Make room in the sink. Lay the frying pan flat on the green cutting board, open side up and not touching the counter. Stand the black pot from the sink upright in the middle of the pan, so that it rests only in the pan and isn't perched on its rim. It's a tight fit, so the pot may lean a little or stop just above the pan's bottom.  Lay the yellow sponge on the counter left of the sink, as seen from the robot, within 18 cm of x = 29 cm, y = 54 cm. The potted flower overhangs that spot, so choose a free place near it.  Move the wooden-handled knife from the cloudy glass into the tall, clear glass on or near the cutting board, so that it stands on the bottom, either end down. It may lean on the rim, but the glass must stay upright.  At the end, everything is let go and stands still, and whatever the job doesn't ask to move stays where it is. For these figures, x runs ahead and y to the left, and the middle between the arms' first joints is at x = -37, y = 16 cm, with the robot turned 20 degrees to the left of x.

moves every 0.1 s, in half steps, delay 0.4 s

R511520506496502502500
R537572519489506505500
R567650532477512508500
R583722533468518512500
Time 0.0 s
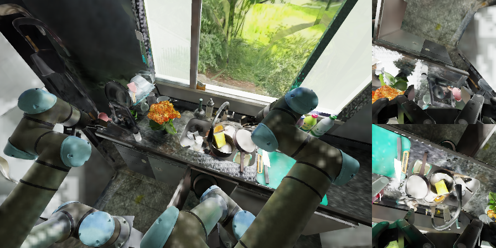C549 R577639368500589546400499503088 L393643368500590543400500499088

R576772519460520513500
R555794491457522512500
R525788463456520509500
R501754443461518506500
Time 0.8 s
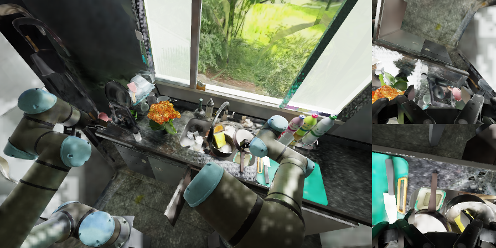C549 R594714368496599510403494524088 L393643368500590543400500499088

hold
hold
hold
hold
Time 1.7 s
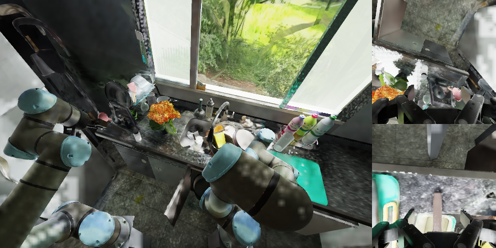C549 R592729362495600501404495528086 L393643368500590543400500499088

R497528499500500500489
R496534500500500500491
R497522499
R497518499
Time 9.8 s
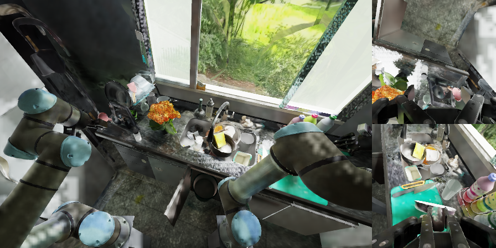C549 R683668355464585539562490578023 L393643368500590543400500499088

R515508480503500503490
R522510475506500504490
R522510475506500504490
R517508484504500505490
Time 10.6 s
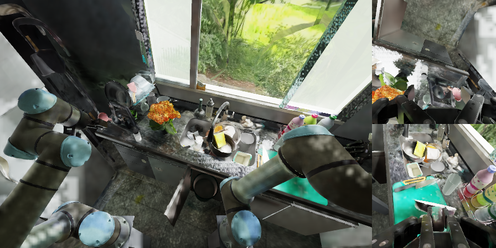C549 R689670347462582542562489577023 L393643368500590543400500499088

R516510482504500505490
R514512483504500505490
R516512482507500506490
R520516476509500505490
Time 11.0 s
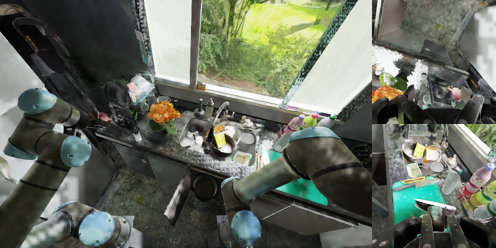C549 R692672344460579546563487577023 L393643368500590543400500499088

R520516476509500505490
R514512483506500504490
R515512485504500505490
R516512482504500505490
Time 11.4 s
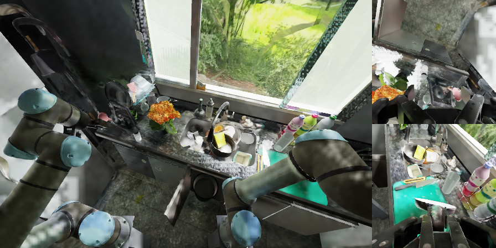C549 R695674340458576549564487576023 L393643368500590543400500499088

R521516478507500506490
R520518476509500505490
R515514485506500504490
R514514483506500504490
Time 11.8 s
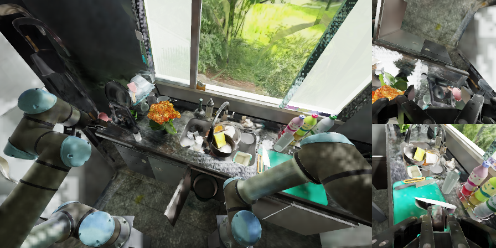C549 R697676337456573552564486575023 L393643368500590543400500499088

R514516483505502506490
R519520478507502506490
R517520479507500506490
R517520479509500505490
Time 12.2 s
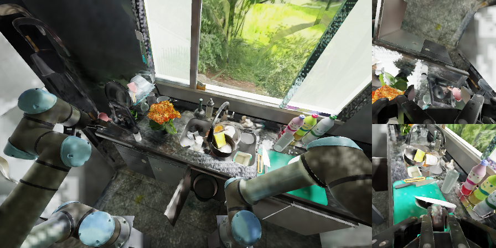C549 R700678334454570555565484575023 L393643368500590543400500499088

R517520479507500506490
R518520481507500506490
R518522481507500506490
R517524479509500505490
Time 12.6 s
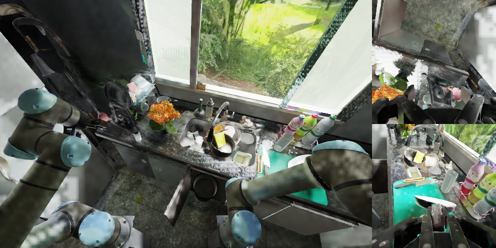C549 R703681330452565558566483574023 L393643368500590543400500499088

R515524480507502506490
R516524482507500506490
R516524482508500508490
R517524479510500507490
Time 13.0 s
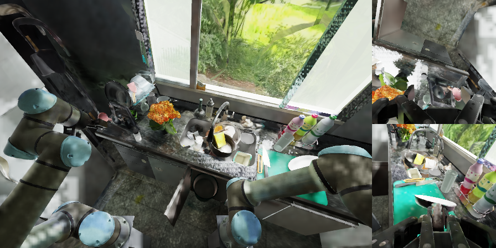C549 R706685327450561561566482573023 L393643368500590543400500499088

R515522480507502506490
R514522483506502504490
R513524485506500504490
R512526484507500506490
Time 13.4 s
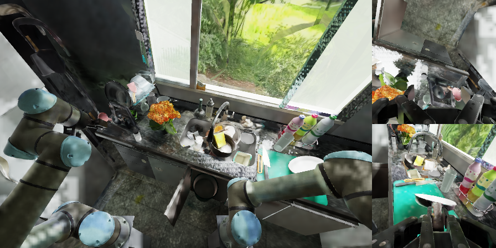C549 R709689324447556564567481572023 L393643368500590543400500499088

R514528483507500506490
R514528483507502506490
R514528483506502504490
R514528483507502506490
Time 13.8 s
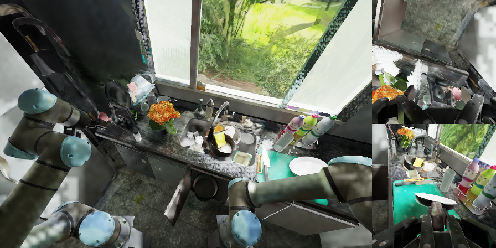C549 R711693321446552567568480570023 L393643368500590543400500499088

R513526485506500504490
R511526486
R510528489503502501490
R510532487
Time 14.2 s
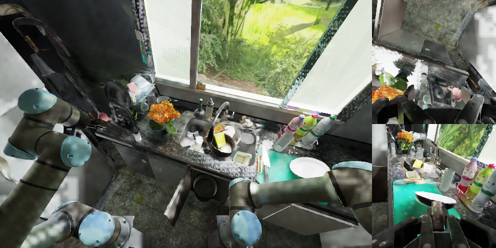C549 R713697318445547569570480569023 L393643368500590543400500499088

R510532487503504501490
R510532487
R510532487
R512534488503502501490
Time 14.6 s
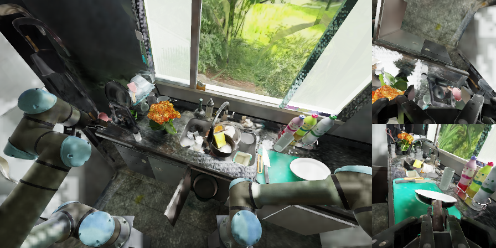C549 R715702316445545571571479568023 L393643368500590543400500499088

R510530487
R507530490
R504532494500502500490
R504536494501504502490
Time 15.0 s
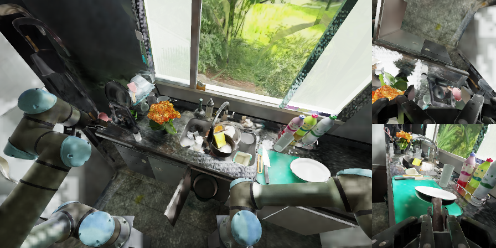C549 R717707314446544572572478566023 L393643368500590543400500499088

R504536494
R505536496503504501490
R503536497
R503536497
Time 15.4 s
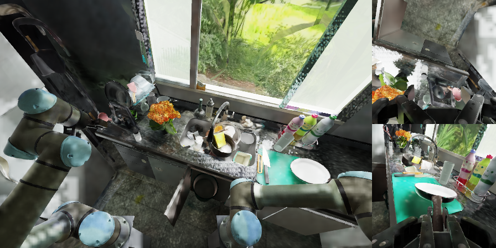C549 R718713312447543573573478565023 L393643368500590543400500499088

R502532495501502502490
R500534496
R501534497501504502490
R500536500
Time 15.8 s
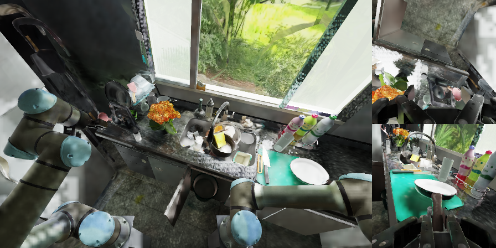C549 R719718312449542575574478563023 L393643368500590543400500499088

R499536498501504502490
R499538498
R501532497501504502490
R502532499
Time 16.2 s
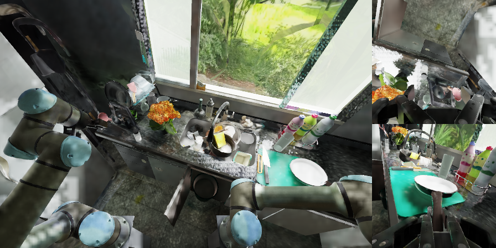C549 R719724311450541576575478562023 L393643368500590543400500499088

R499532498501504502490
R499528498
R499516498500502500526
R500506500500500500526
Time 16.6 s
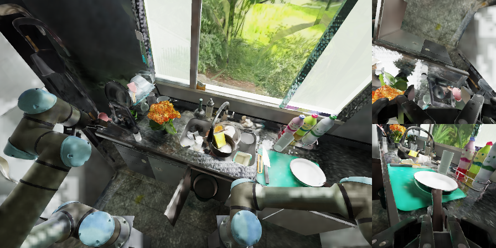C549 R719729311451541577577478560023 L393643368500590543400500499088

R500504500500500500526
R500500500500500500515
hold
hold
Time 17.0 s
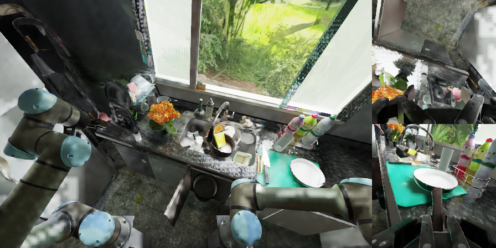C549 R719733311452541578577478560033 L393643368500590543400500499088

hold
hold
hold
hold
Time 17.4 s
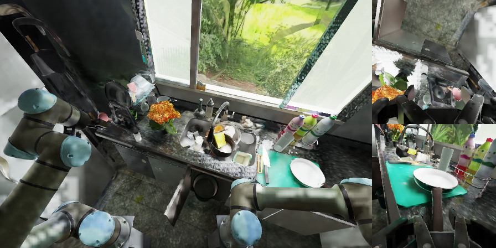C549 R719733311452541578577478560049 L393643368500590543400500499088

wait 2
R500476500
R500454500
R487424501495502498507
R477414503490504498507
R451406509478508495512
R435408511469510494506
R419406514462514493511
R419406514462514493506
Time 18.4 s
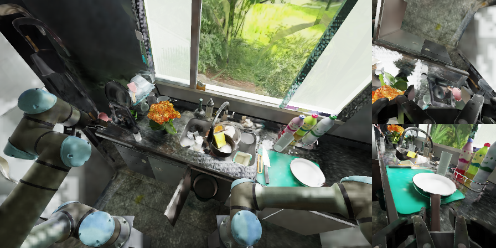C549 R717722311453543577578479559055 L393643368500590543400500499088

R416406513461514491512
R416408513461512491507
R416408513462514493512
R417408515462514493506
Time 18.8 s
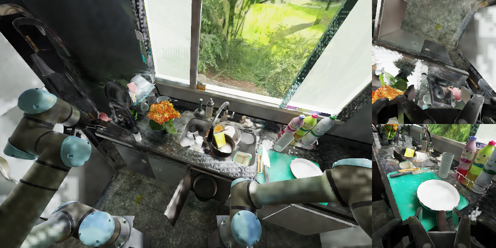C549 R704705314461560570582488556067 L393643368500590543400500499088

R421410514464514492511
R422412513464512492505
R437428511471510493508
R447442508476508495500
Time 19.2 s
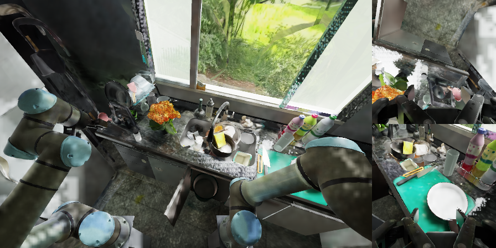C549 R689689316469577556586498551080 L393643368500590543400500499088

R473472503488504497500
R487488501
hold
hold
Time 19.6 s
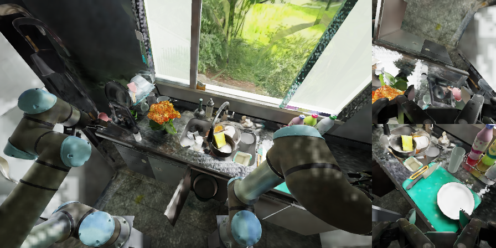C549 R677675318476588541589503545088 L393643368500590543400500499088

hold
R499502507
R497514528
R493530558496500500500
R486548592493500499500
R474562619493500499500
R458574641495500498500
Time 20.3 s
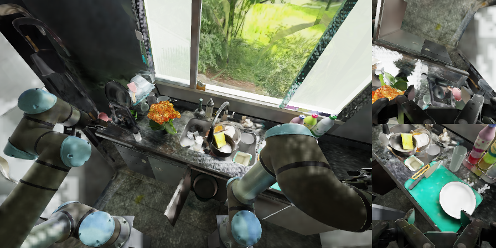C549 R675674319477589539590504544088 L393643368500590543400500499088

R438582661495500498500
R414588674494502496500
R388592681494502496500
R363592679
